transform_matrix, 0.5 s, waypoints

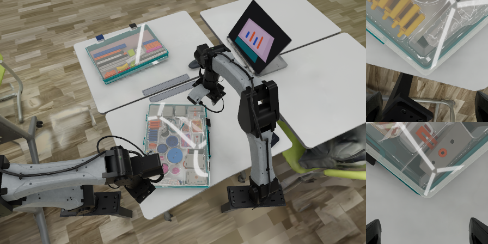R 400 -154 84, -2 -1 -100, 74 67 -2, 80. L 46 123 91, 0 -1 -100, -74 -67 0, 85. Camera -95 -18 830, 45 -3 -89, -5 -100 1
right matrix: -0.672 0.741 -0.017 0.400 0.741 0.672 -0.008 -0.154 0.005 -0.018 -1.000 0.084; gripper: 0.080
left matrix: 0.674 -0.739 0.005 0.046 -0.739 -0.674 -0.009 0.123 0.010 0.003 -1.000 0.091; gripper: 0.085

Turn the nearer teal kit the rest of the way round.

right matrix: -0.671 0.739 -0.059 0.380 0.741 0.671 -0.028 -0.159 0.019 -0.063 -0.998 0.019; gripper: 0.079
left matrix: 0.677 -0.736 -0.017 0.049 -0.735 -0.677 0.039 0.125 -0.040 -0.014 -0.999 0.024; gripper: 0.084
